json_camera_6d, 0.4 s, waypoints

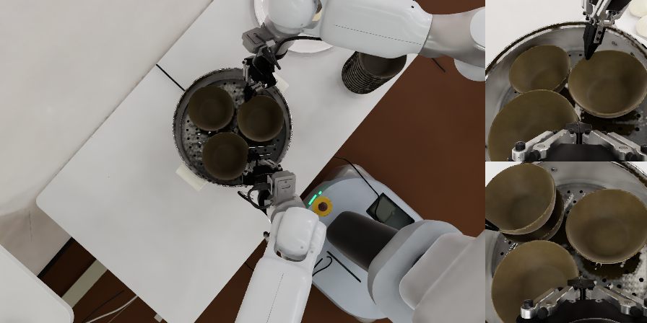R 11 -156 1000, -28 50 82, -58 -77 27, 3. L 18 -23 965, -25 -53 81, 97 -15 20, 3. Camera 1201, 0 -6 -100
{"right": {"position": [0.011, -0.156, 1.000], "rotation": [-0.761, 0.404, -0.508, -0.584, -0.767, 0.265], "gripper": 0.003}, "left": {"position": [0.018, -0.023, 0.965], "rotation": [-0.017, -0.831, -0.556, 0.968, -0.154, 0.200], "gripper": 0.003}}

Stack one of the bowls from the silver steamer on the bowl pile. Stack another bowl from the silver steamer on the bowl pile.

{"right": {"position": [0.009, -0.160, 0.925], "rotation": [-0.755, 0.407, -0.515, -0.589, -0.766, 0.258], "gripper": 0.000}, "left": {"position": [0.017, -0.031, 0.904], "rotation": [-0.011, -0.820, -0.572, 0.966, -0.156, 0.206], "gripper": 0.000}}
